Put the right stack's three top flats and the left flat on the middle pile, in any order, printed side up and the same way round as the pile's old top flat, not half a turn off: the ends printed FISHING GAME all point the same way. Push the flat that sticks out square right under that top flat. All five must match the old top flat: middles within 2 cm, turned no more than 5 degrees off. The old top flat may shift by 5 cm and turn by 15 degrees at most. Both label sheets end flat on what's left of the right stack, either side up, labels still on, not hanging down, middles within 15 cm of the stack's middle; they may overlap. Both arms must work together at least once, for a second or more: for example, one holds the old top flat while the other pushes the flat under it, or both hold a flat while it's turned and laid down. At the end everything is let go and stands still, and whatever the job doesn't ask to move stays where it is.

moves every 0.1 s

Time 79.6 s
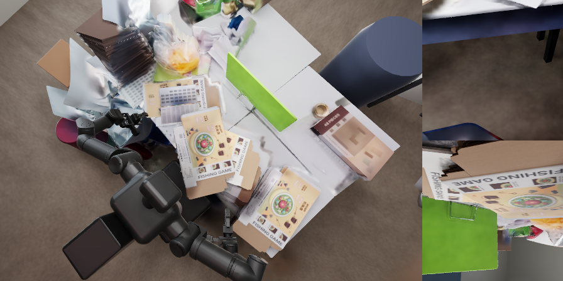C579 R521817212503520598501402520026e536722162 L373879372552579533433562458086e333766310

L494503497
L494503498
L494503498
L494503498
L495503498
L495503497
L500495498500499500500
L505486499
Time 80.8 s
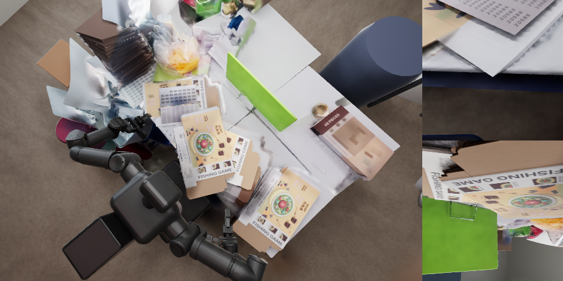C579 R521817212503520598501402520026e536722162 L384868365543576550447565446080e325765292

L551503469503479494492
L543512476502485494500
L526517486501492497500
L515517492499498498500
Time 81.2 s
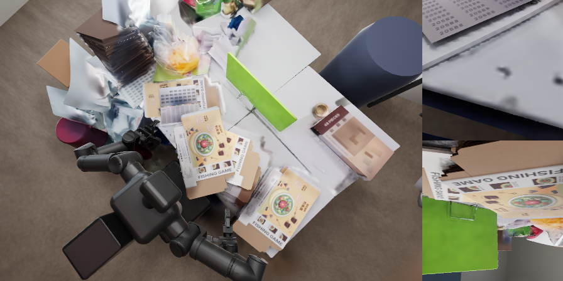C579 R521817212503520598501402520026e536722162 L398873357537572559461569439075e329777281

L503510498
L500503499
hold
hold
L500503499
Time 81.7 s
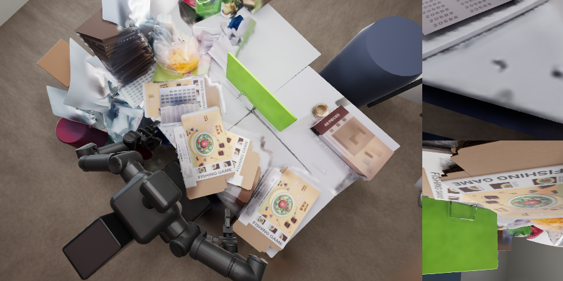C579 R521817212503520598501402520026e536722162 L398875357537572559462569439075e329779281

L500505499
L500505500
L500504500
L500504500
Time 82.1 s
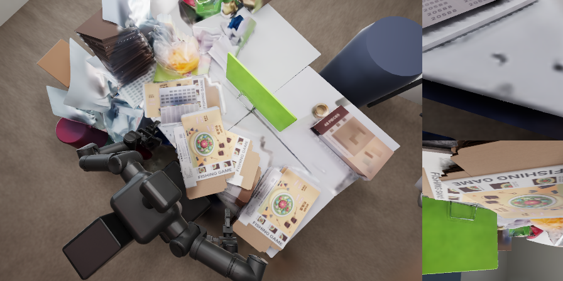C579 R521817212503520598501402520026e536722162 L398876357537572559462569439075e330780282

L500504500
L500505500
L500505499
L500505499
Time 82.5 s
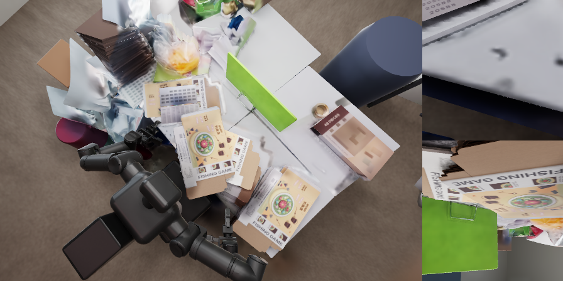C579 R521817212503520598501402520026e536722162 L399878357537572559462570439075e331781282

L500500500
L500500500
hold
hold
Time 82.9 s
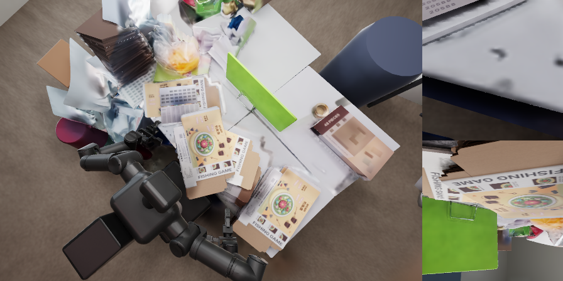C579 R521817212503520598501402520026e536722162 L399878357537572559462569439076e331781282

L500503500
L500505500
L499505499
L498505497
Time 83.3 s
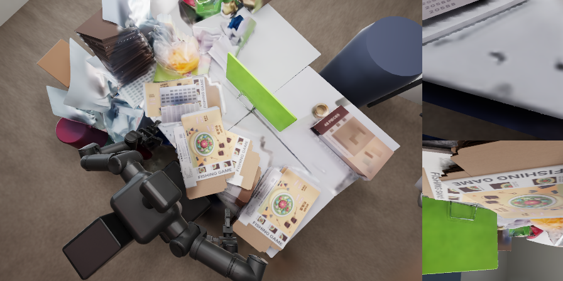C579 R521817212503520598501402520026e536722162 L399878358537571559462570440076e331781282

L495504495
L492504493
L487505490
L484505489
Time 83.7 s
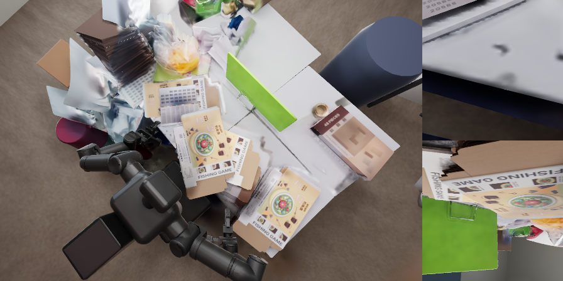C579 R521817212503520598501402520026e536722162 L397878356538571559462571440076e330780281

L483505488
L482505488
L482505487
L481505487
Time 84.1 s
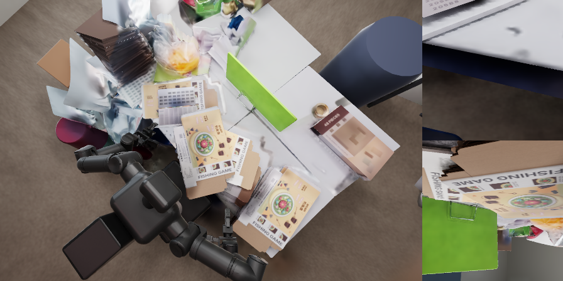C579 R521817212503520598501402520026e536722162 L393878353538571559462571440077e328777279

L481504488
L481505488
L482505488
L482505488
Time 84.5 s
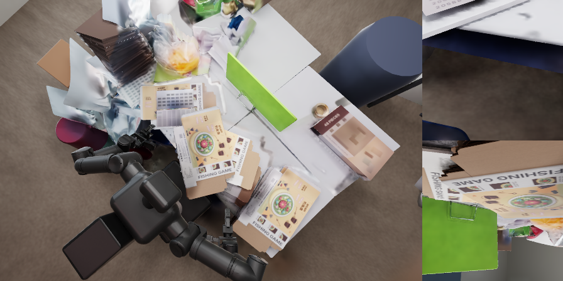C579 R521817212503520598501402520026e536722162 L388878349538571559462571440077e327774276

L486504491
L490504494
L493504496
L494504496
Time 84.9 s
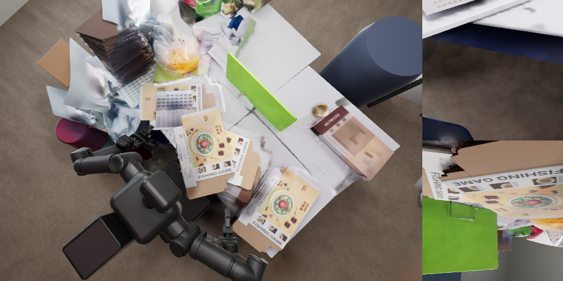C579 R521817212503520598501402520026e536722162 L386878348538571559462570440077e326774275

L495504496
L495504496
L495504497
L495504497
L499499500504500498490
L503493504509500495490
L505490506515500490476
L505490506520500487481
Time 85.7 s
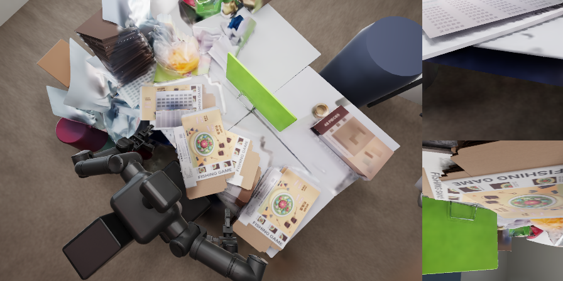C579 R521817212503520598501402520026e536722162 L388874351544558568469581451062e327775273

L501494503520499487470
L502494503521500487479
L502495503521500487470
L502496502521499486479
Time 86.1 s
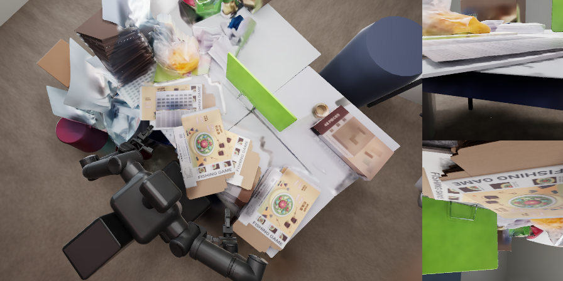C579 R521817212503520598501402520026e536722162 L388870352553518583490598485022e334786269

L502498502517500489479
L502500502512500492489
L500497501507499496490
L499496498502498499493
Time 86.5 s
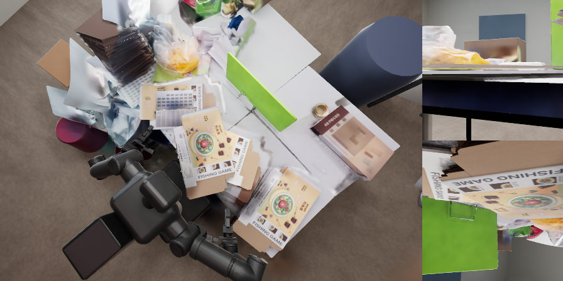C579 R521817212503520598501402520026e536722162 L388869352553501585499600499007e340793269

L496493494501494499494
L493491492500490499494
L491490490500487499494
L490487489501486500494
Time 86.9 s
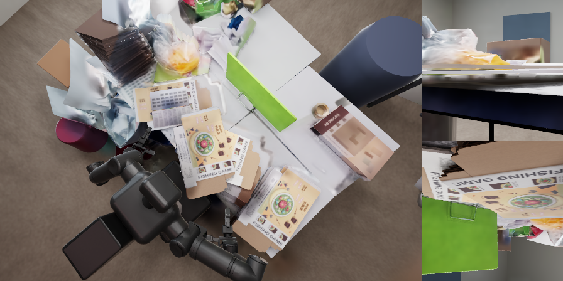C579 R521817212503520598501402520026e536722162 L385866349540501592499600499007e340792261

L490485488501487500494
L490483488501487499494e498491482
L490487489501487499494e499494488
L494492487501488499494
